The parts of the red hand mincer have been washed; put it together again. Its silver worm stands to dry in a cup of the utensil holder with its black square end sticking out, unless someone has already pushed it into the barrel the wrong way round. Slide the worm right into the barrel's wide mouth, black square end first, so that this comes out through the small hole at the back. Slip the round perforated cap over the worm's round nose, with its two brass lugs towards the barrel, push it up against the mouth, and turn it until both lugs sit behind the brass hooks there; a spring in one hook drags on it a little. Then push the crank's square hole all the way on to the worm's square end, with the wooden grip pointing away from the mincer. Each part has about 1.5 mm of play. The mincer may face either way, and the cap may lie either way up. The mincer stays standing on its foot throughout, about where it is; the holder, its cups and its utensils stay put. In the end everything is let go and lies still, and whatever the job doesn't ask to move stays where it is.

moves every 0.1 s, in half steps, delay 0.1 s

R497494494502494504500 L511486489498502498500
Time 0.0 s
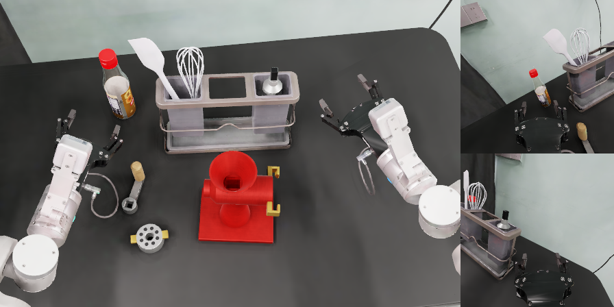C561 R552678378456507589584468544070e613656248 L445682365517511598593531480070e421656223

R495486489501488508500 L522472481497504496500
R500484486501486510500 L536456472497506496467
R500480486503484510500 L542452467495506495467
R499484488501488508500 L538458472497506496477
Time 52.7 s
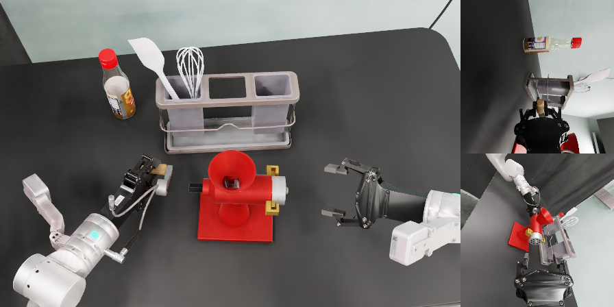C561 R541675329414534537502429570062e637633239 L471693350544524586508403523019e432662215

L521492496504496497490
L519492496504498497490
L519494494504498497490
L517494496
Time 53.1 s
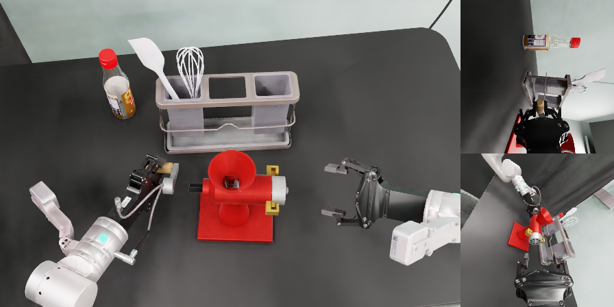C561 R541675329414534537502429570062e637632239 L474692349542520588503402521019e435663213

L519494496504498497490
L514492498e519506492
L511498495
L504498498
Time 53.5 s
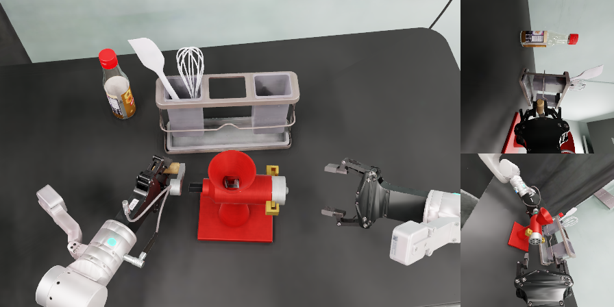C561 R541675329414534537502429570062e637632239 L477691349542518589501402519019e438664212

hold
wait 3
L508496501504500498490
L514494500506500499490
L516500498
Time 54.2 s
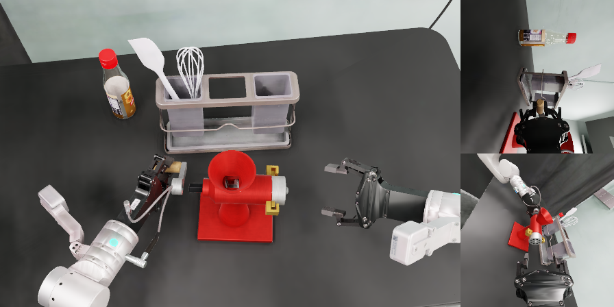C561 R541675329414534537502429570062e637632239 L477690349542515590501401517019e439664212

L516502498
L514502500498500500490
L516502498496500500490
L520500498
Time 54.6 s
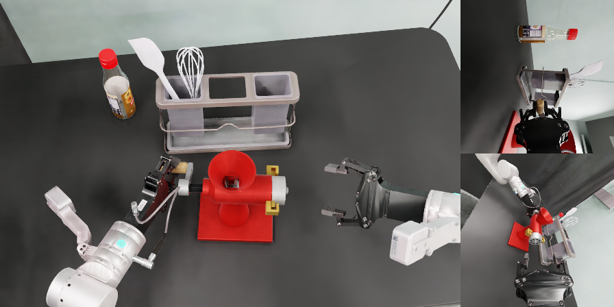C561 R541675329414534537502429570062e637632239 L480690348541516590501401517019e440665212

L522500499
L518500498
L516502498496500500490
L516504498492500501490
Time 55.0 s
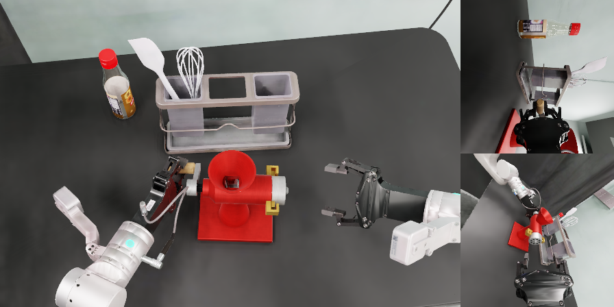C561 R541675329414534537502429570062e637632239 L483690348541517590500402518019e442665212

L514500498
L511502495488500499490
L507510491478500499490
L505504495484500500490
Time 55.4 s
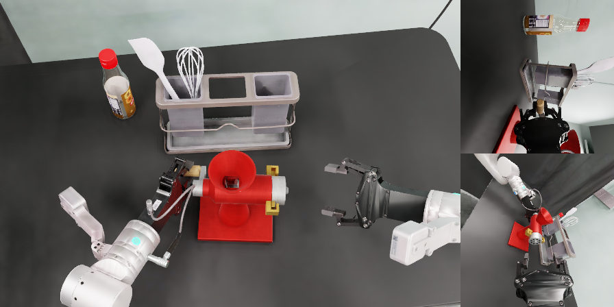C561 R541675329414534537502429570062e637632239 L485692347541525588501404527019e443665212

L504498498
L504498500
L504498500
L504498500
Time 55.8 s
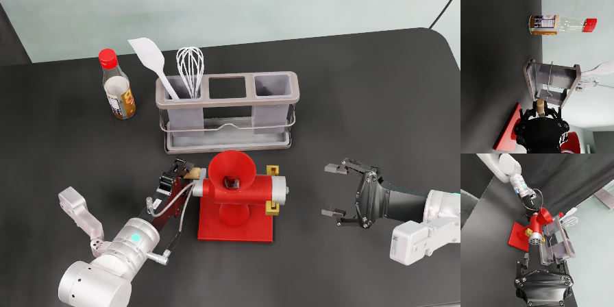C561 R541675329414534537502429570062e637632239 L485692347541529587501405532019e443666212

L504498500
L504498500
L504498500
hold
L502498498500502500540
L502500498500502500540
L498502500500500500540
L496502502500498500526
L496502500500498500512
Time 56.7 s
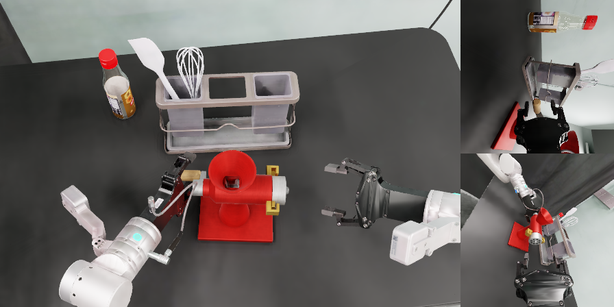C561 R541675329414534537502429570062e637632239 L486692347542529586501405532061e443666212

L496502500500500500505
hold
hold
hold
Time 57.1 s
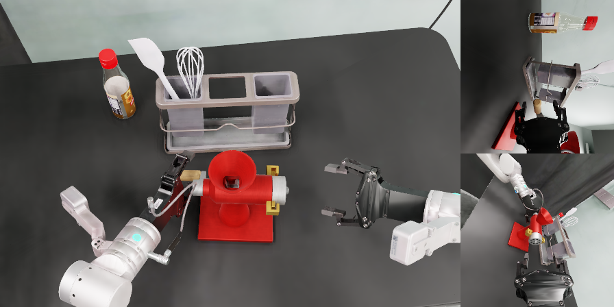C561 R541675329414534537502429570062e637632239 L486692347542529586501405532069e443665211

L494494485
L487490470
L481484455
L480480451
L483482456
